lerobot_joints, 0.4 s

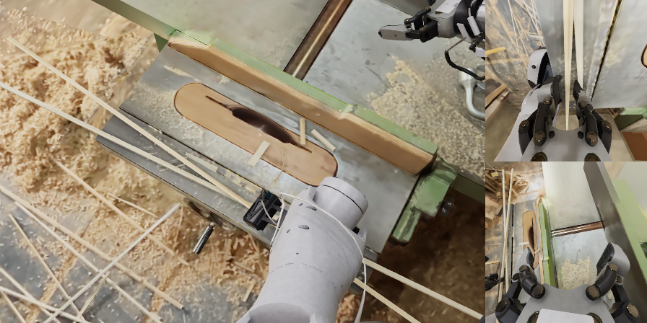R joints -30 -38 77 -100 -27 6 79, 563 -340 270, 80 24 -55, 26 -96 -3, 121. L joints -50 -101 49 -95 -134 42 -8, 347 -23 21, 2 0 -100, 35 -94 1, 21. Camera 276 172 947, 29 -19 -94, -56 -83 0
{"right_j1.pos": -30.1, "right_j2.pos": -38.0, "right_j3.pos": 77.3, "right_j4.pos": -100.0, "right_j5.pos": -27.3, "right_j6.pos": 6.2, "right_j7.pos": 78.7, "right_grip.pos": 100, "left_j1.pos": -50.2, "left_j2.pos": -100.6, "left_j3.pos": 49.4, "left_j4.pos": -95.0, "left_j5.pos": -133.6, "left_j6.pos": 42.1, "left_j7.pos": -7.7, "left_grip.pos": 17}

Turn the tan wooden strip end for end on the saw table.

{"right_j1.pos": -30.1, "right_j2.pos": -38.0, "right_j3.pos": 77.3, "right_j4.pos": -100.0, "right_j5.pos": -27.3, "right_j6.pos": 6.2, "right_j7.pos": 78.7, "right_grip.pos": 100, "left_j1.pos": -49.2, "left_j2.pos": -101.1, "left_j3.pos": 49.8, "left_j4.pos": -94.6, "left_j5.pos": -133.7, "left_j6.pos": 41.4, "left_j7.pos": -7.2, "left_grip.pos": 17}
